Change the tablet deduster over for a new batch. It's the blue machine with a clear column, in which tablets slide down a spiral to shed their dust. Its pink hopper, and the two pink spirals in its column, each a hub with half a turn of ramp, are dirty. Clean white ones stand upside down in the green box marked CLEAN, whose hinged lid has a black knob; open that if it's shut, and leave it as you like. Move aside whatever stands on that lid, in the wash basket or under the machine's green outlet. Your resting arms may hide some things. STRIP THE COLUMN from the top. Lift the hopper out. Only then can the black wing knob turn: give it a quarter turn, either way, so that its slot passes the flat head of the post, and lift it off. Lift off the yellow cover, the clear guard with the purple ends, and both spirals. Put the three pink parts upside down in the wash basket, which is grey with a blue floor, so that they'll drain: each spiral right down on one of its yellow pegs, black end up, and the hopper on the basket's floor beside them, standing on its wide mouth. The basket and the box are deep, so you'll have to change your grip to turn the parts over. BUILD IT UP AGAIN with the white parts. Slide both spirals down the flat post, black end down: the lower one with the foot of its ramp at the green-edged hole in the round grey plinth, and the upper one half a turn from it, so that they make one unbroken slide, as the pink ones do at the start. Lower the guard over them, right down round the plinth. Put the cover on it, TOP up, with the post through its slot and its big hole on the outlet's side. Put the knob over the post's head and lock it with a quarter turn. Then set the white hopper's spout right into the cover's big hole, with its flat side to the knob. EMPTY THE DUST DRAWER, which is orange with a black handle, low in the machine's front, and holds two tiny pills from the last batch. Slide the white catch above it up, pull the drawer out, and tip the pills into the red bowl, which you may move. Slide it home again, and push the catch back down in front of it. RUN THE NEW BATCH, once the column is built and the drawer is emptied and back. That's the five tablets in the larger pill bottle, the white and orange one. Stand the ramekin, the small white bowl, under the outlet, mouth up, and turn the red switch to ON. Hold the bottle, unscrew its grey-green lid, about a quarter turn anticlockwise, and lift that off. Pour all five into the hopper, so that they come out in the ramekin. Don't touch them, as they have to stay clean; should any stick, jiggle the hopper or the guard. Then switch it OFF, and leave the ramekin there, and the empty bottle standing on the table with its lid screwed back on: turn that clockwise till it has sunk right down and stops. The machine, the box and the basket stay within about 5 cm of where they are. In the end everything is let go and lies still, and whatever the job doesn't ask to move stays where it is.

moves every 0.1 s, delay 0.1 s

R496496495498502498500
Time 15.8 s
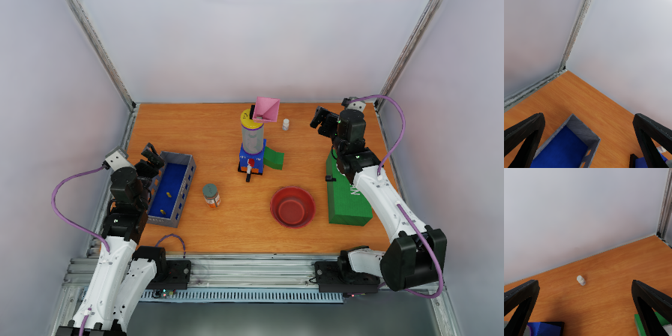C559 R564666403500532595593535488093 L416670368474519595583455532092

R491492490495504497500
R479478483495506494500
R469459478496507492500
R461447474499508491500
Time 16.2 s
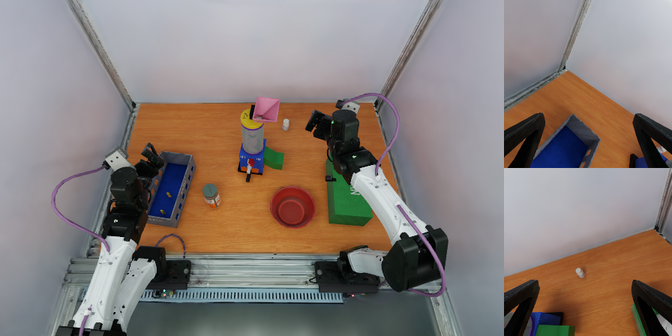C559 R559666400501537593594531487093 L416670368474519595583455532092

R460450472499509489500
R460463469500511487500
R459472469500512485500
R457480468503512484500
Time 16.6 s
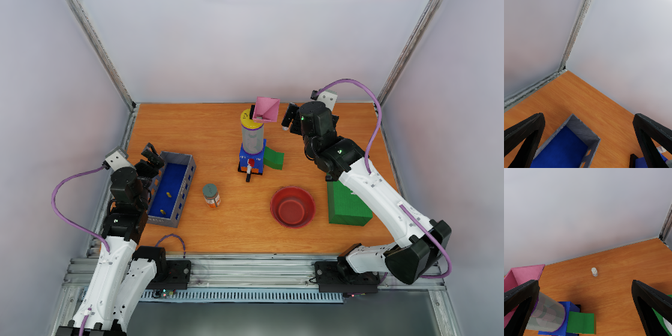C559 R539650392502536593597523489093 L416670368474519595583455532092

R455482468507511484500
R456491468510510485500
R456496469513509486500
R465500476512508489500
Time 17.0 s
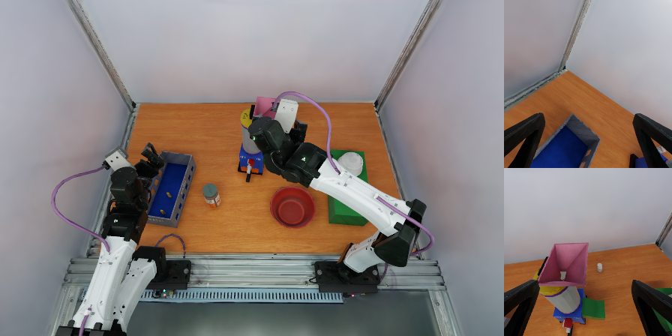C559 R518650382507532594599508490093 L416670368474519595583455532092

R473500481511507492500
R489493491510507497500
R501488496508507500500
R506486499507506501500
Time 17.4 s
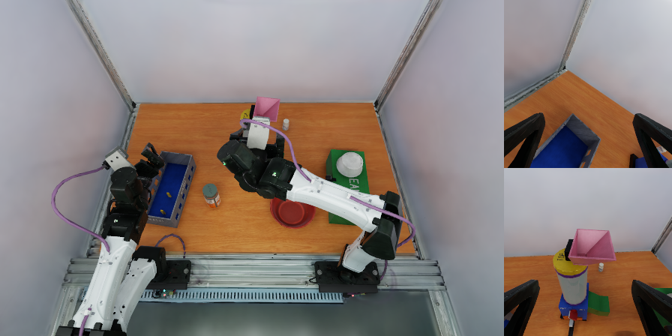C559 R507653376511525596599499489093 L416670368474519595583455532092

R507489500505505501500
R506490499504504501500
R506491499504504500500
R505493499503503500500
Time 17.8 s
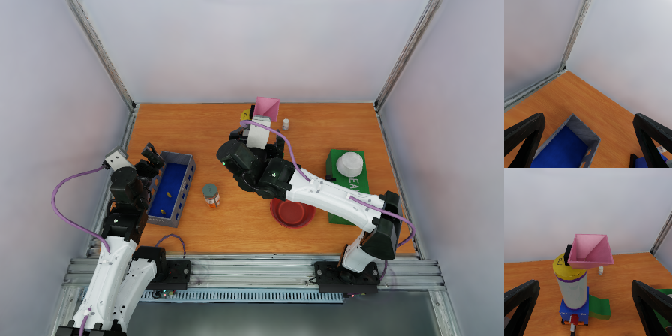C559 R508652376513523597599500487093 L416670368474519595583455532092

R503494499502502500500
R502496499
R501498499
R500498499
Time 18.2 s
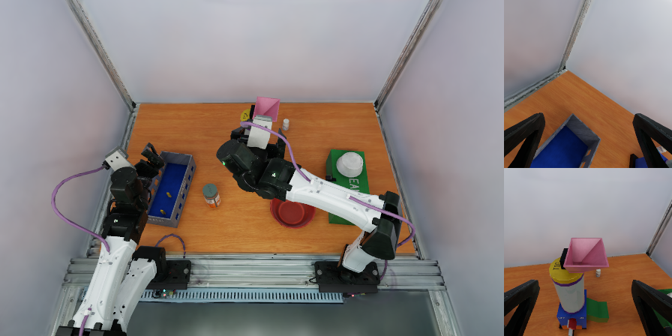C559 R509651376515520597599501484093 L416670368474519595583455532092

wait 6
R500501509
R500503518501498501500
R501506527
R502512534
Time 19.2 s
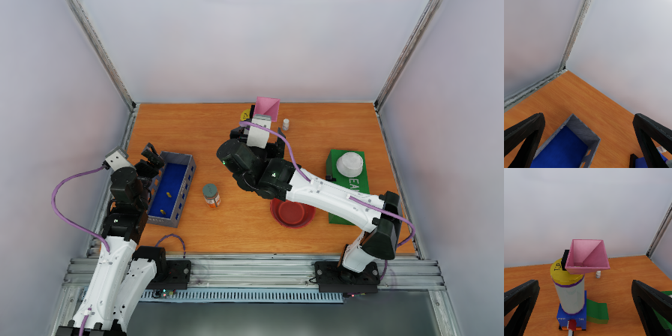C559 R509650377515520597599500485093 L416670368474519595583455532092

R503516537
R501517537
R499520536499498501500
R498524535498498500500
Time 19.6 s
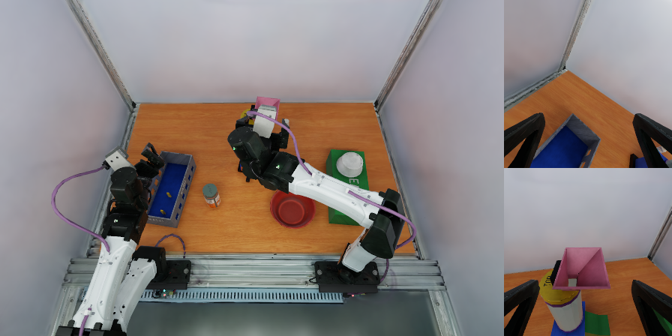C559 R512651386516518597599502483093 L416670368474519595583455532092

R495524526497498499500
R494523518497497498500
R493518510498497499500
R494516508498497499500
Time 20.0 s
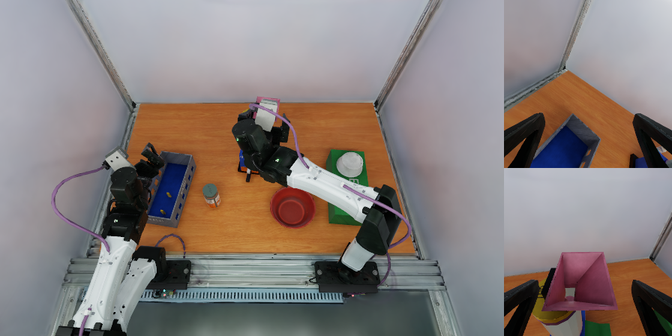C559 R513653392516519597599502483093 L416670368474519595583455532092

R495516508498498499500
R496516507498498499500
R496515507
R497512505
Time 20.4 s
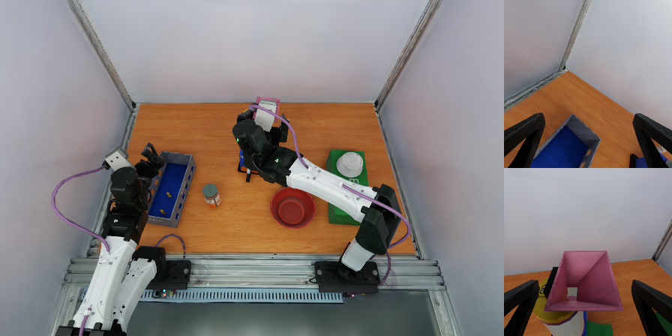C559 R512655393515519597599501484093 L416670368474519595583455532092

R498505503
hold
R501498500
R502498500
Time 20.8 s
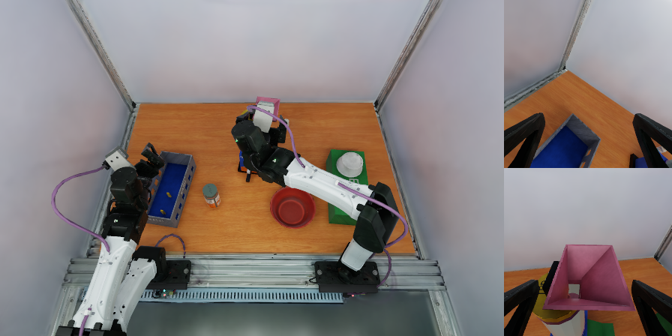C559 R511658394514520597599500485093 L416670368474519595583455532092

R502498500
R502498499
R501499499
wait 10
R501499499500500500494
R501499499500500500494
R501499499500500500489
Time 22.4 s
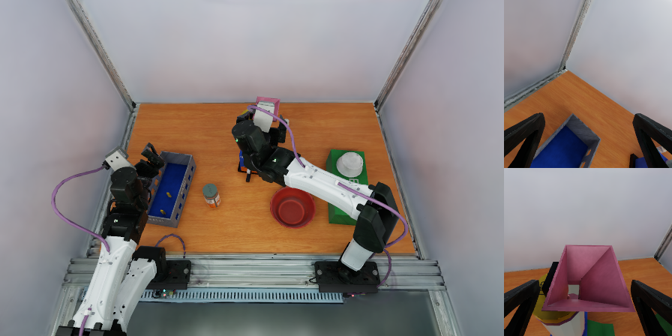C559 R511658394514520597599501485089 L416670368474519595583455532092

R501498499500500500489
R501498499500500500489
R501498499500500500489
R501498499500500500489
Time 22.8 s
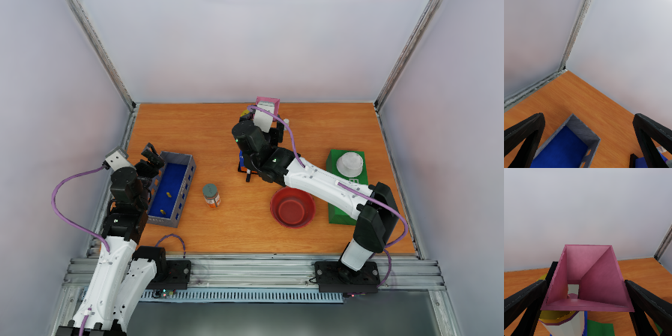C559 R511658394514520597599500485075 L416670368474519595583455532092

R500499500500500500489
R500500500500500500489
R500499500500500500494
R500499500500500500494
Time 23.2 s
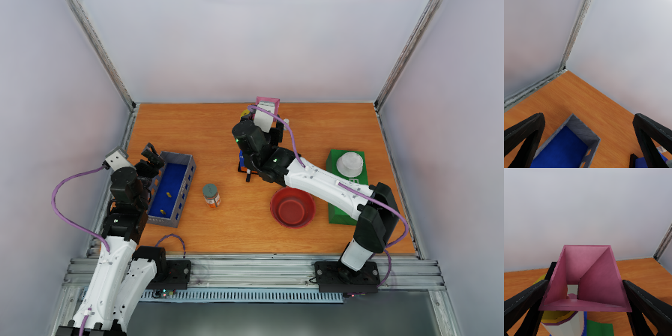C559 R511658394515520597599500485072 L416670368474519595583455532092

R500499500500500500494
R500499500500500500504
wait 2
R500489499499500499500
R501480499
R501467499
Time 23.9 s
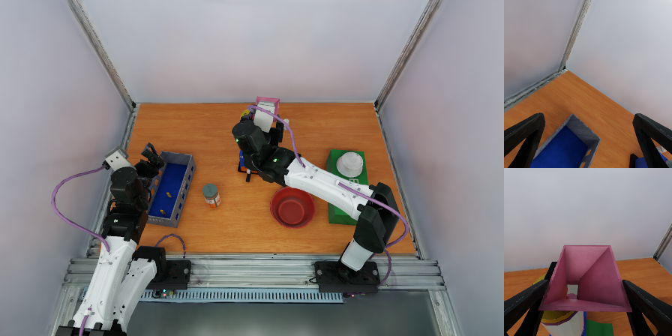C559 R512657394515521597599500485072 L416670368474519595583455532092

R500457500501501502500
R499467501
R498484501
R497503502
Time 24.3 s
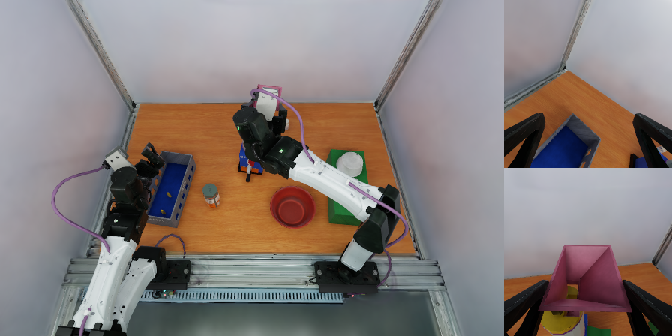C559 R512644393514520597599502486072 L416670368474519595583455532092

R496508503
R496505504
R495504504
R495503504
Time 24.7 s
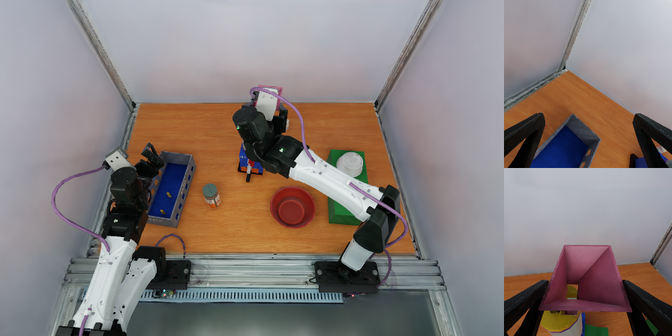C559 R512645393514521597599500486072 L416670368474519595583455532092

R497500502
R500497501
R502494500
R502495500
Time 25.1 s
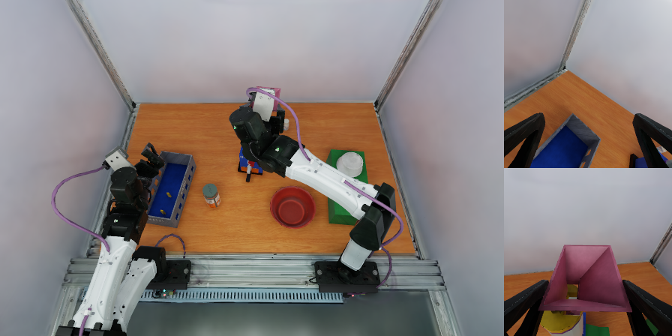C559 R511647394515521597599499485072 L416670368474519595583455532092

R501496500
R500498499
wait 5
R499496488 L514499498501505493494
R497494477500499502500 L527497496503509486494
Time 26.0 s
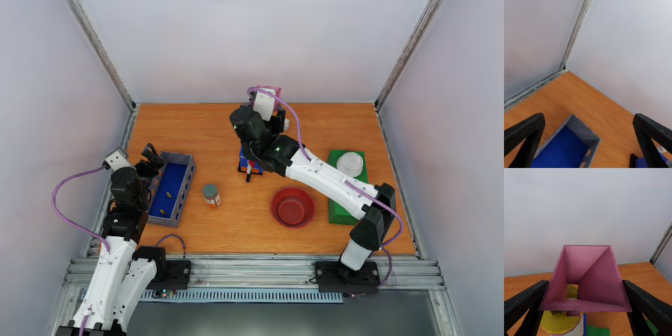C559 R512646394516521597599500484072 L416670368475519595583455532091

R505493468499495515500 L552492493504518476489
R515492462497490528500 L569487490504523468489
R529495468496487539500 L580479487503527462489
R532502476494483545500 L583472485502529459491
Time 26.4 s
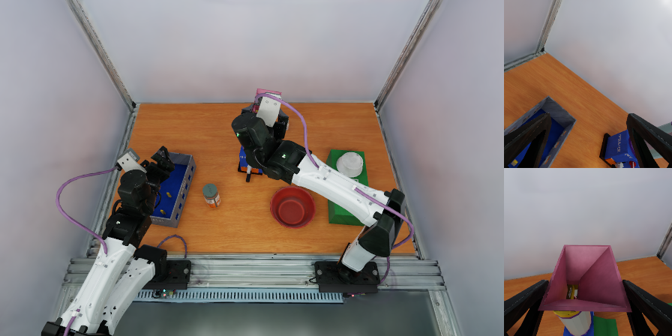C559 R513643386509522597598515488072 L432671367496521598577439516077

R525512484492481547500 L582466484499529458494
R516520490491479547500 L582467484496530458500
R501524489490477548500 L584466485492531459500
R493524486491474548500 L585462484490531459500
